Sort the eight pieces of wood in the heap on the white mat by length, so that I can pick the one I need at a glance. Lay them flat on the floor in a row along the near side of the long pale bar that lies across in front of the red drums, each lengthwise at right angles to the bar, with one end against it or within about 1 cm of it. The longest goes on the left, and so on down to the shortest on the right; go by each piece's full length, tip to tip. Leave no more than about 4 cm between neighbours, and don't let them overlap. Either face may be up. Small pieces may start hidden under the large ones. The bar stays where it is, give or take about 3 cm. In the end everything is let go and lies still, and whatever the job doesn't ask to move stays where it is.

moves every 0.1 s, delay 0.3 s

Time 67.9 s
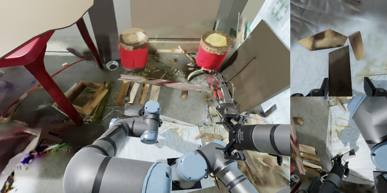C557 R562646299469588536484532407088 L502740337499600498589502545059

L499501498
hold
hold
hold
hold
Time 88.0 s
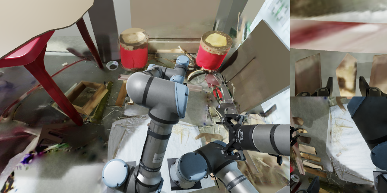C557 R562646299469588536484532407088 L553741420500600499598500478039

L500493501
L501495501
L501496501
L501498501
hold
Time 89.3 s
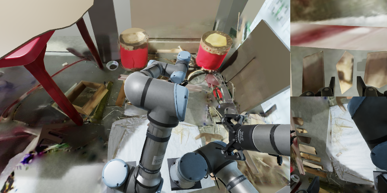C557 R562646299469588536484532407088 L552736420500600500598500479038

L425492439499469500500
L415494424499464500500
L411498411499461500500
L431500428499469500500
L433504420499469499500
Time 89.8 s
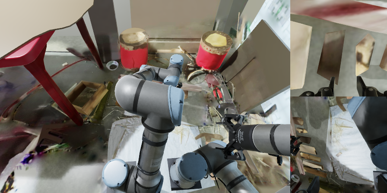C557 R562646299469588536484532407088 L534734405500600499600500505038

L436509414499468499500
L436513405499466499500
L440516401499465499500
L448517405499468500500
L458517418499473500500
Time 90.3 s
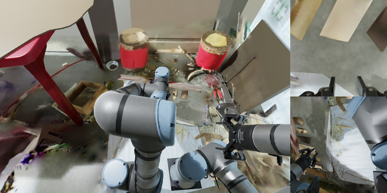C557 R562646299469588536484532407088 L516734382501600499593500536038

L470514437499479500500
L481510459499487500500
L489507476500492500500
L495504487500496500500
L498502494
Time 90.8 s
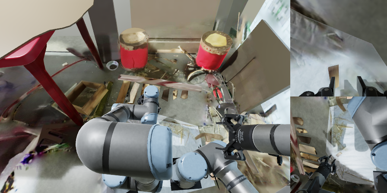C557 R562646299469588536484532407088 L503739357501600498579500561038

L499501497
L499501498
hold
hold
hold
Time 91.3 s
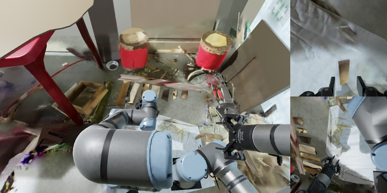C557 R562646299469588536484532407088 L502740354501600499577500563038

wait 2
L500506500
L501512500
L501518500501500501500
L501522499
L501524499
L500519499
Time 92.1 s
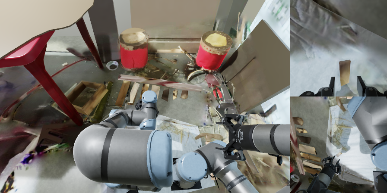C557 R562646299469588536484532407088 L502741354501600499577500564038

L500517499
L500514499
L500513499
L500513499
L500511499
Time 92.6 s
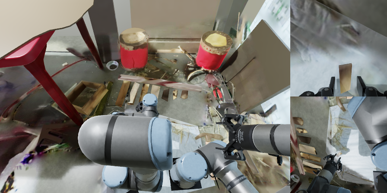C557 R562646299469588536484532407088 L502747354501600500577500564038

L500510499
L500507499
L500505499
L500503499500501501462
L501502500500501501462
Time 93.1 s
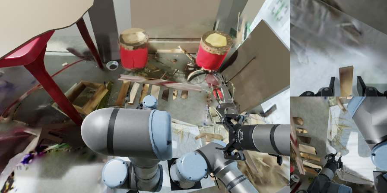C557 R562646299469588536484532407088 L502750354501600500577500564038

L501502500500501501462
L501501500
L500501500500500500473
L500500500500500500479
L500488500500500500479
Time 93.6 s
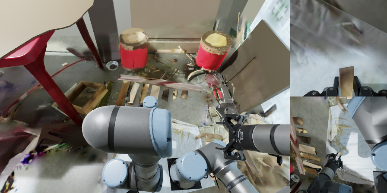C557 R562646299469588536484532407088 L502751353500600500578500563021

L500475500500500500479
L515459510
L529446521
L528455520
L523466515
L514480509
